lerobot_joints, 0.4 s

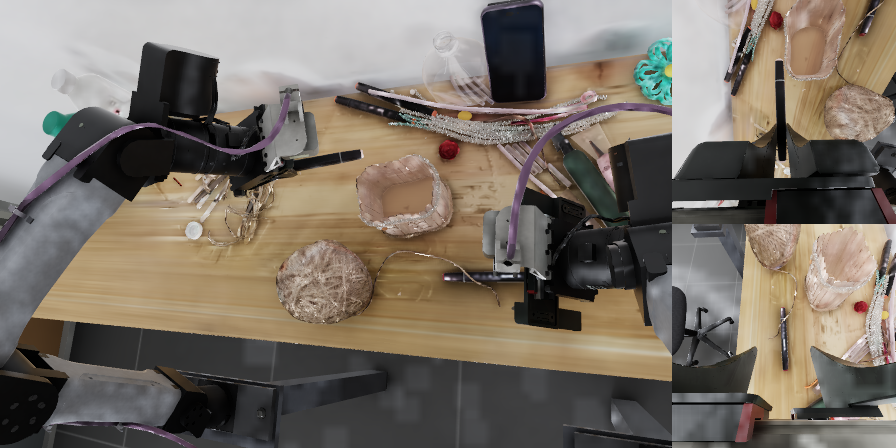R joints 8 81 40 -36 -59 -74, 218 -151 81, 0 86 -51, 100 -1 -2, 86. L joints -24 99 86 -56 18 54, 340 131 156, 19 -42 -89, -98 -18 -12, 13. Camera 136 -211 703, 20 43 -88, 8 -90 -42
{"right_j1.pos": 7.9, "right_j2.pos": 81.4, "right_j3.pos": 40.1, "right_j4.pos": -35.7, "right_j5.pos": -58.7, "right_j6.pos": -73.9, "right_grip.pos": 99, "left_j1.pos": -23.8, "left_j2.pos": 99.1, "left_j3.pos": 86.5, "left_j4.pos": -56.0, "left_j5.pos": 17.9, "left_j6.pos": 53.7, "left_grip.pos": 15}

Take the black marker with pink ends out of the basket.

{"right_j1.pos": 7.9, "right_j2.pos": 81.4, "right_j3.pos": 40.1, "right_j4.pos": -35.7, "right_j5.pos": -58.7, "right_j6.pos": -73.9, "right_grip.pos": 100, "left_j1.pos": -13.4, "left_j2.pos": 95.8, "left_j3.pos": 74.0, "left_j4.pos": -45.9, "left_j5.pos": 33.2, "left_j6.pos": 57.2, "left_grip.pos": 0}
